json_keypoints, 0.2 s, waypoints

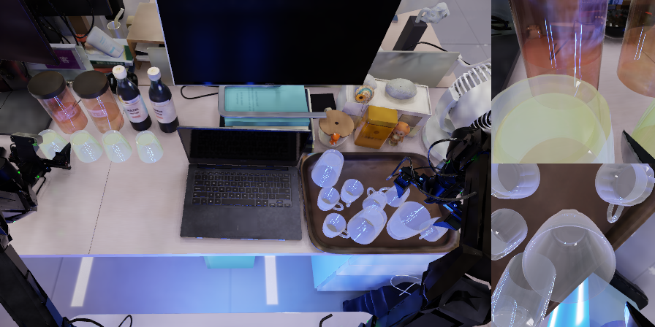R 287 -449 152, -3 0 -100, -76 -66 2, 87. L 537 508 38, 96 -16 -23, -16 -99 1, 85. Camera -4 -29 847, 51 -3 -86, -1 -100 2
{"right": {"points": [290.8, -448.7, 271.6, 327.7, -414.0, 150.3, 246.9, -484.1, 153.0]}, "left": {"points": [421.8, 527.3, 64.9, 528.7, 456.5, 38.2, 545.7, 559.9, 37.5]}}

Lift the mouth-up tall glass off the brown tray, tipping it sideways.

{"right": {"points": [291.5, -458.3, 268.8, 329.2, -422.3, 148.1, 248.6, -493.2, 149.5]}, "left": {"points": [391.3, 531.7, 85.3, 497.4, 460.0, 57.1, 514.6, 564.0, 54.8]}}
